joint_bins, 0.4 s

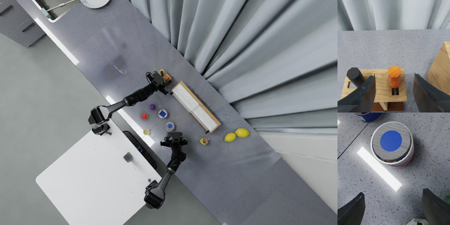R joints 17 97 -81 27 63 -37, 342 -102 90, 16 45 -88, 75 -63 -19, 56. L joints -13 110 -98 26 32 -35, 554 210 142, 82 4 -57, 5 -100 0, 41. Camera 358 -55 1299, 6 7 -100, 75 -66 0

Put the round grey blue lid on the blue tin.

154 146 103 91 126 186 137 128 128 127 128 128 128 102
